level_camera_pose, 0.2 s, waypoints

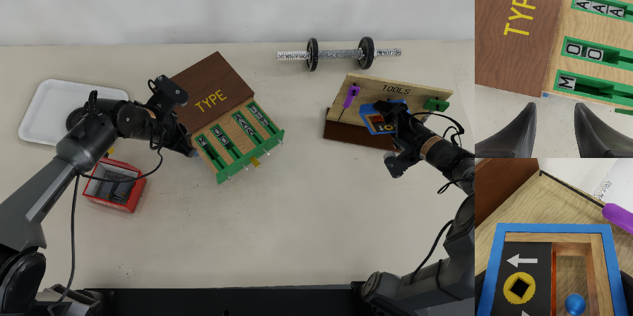R 354 729 404, -34 51 79, -58 -77 25, 88. L -119 683 345, 34 88 33, 75 -4 -67, 31. Camera 865, 0 92 38, 100 -1 0
R588682351466551579442423525088 L470671336534588533575496433031

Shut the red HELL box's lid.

R589683354466551579442423525076 L460669334527591531580496440030
